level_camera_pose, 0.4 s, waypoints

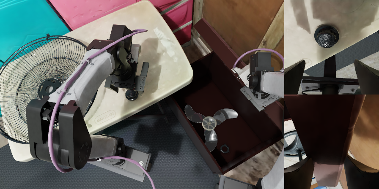R 336 814 258, 37 92 15, 80 -40 44, 48. L -166 681 290, 3 99 13, 98 0 -21, 87. Camera 1473, -16 92 36, 99 17 0
R584704315537592515580460544048 L459670323503599513598500479087

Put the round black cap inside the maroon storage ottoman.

R584704315537592515580460544042 L458671322502599511598500479087
